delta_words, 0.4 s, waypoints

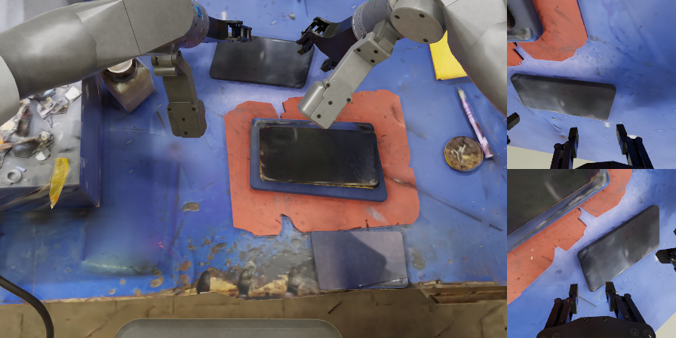R 114 833 400, -35 92 18, -82 -39 42, 35. L -16 829 426, 29 89 36, -96 27 12, 49. Camera 875, 3 96 27, 100 -3 0

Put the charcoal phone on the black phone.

R left 2 down 5 away 2 tipaway 0 close 1 L down 4 away 3 tipaway 0 open 1
